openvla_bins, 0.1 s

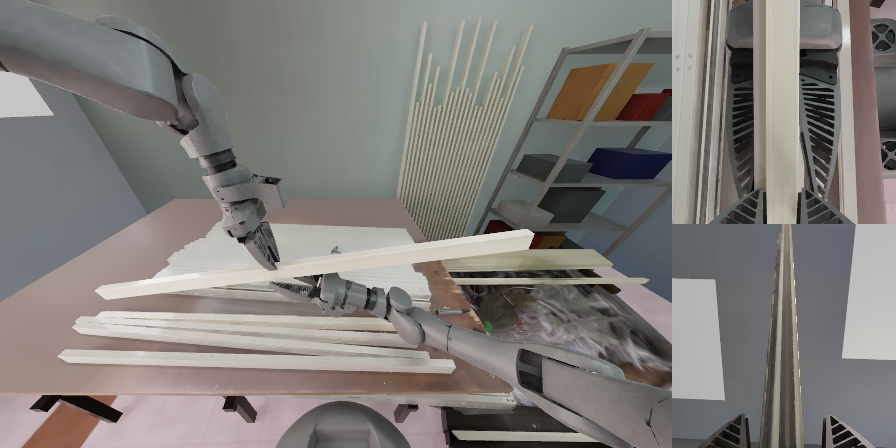R -153 141 496, -95 -28 -13, -5 55 -83, 43. L -156 95 467, 20 82 53, -4 55 -84, 17. Base. Camera 652, 0 -84 -54

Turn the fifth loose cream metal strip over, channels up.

128 128 128 128 128 128 86 128 128 128 128 128 128 0 128 128 128
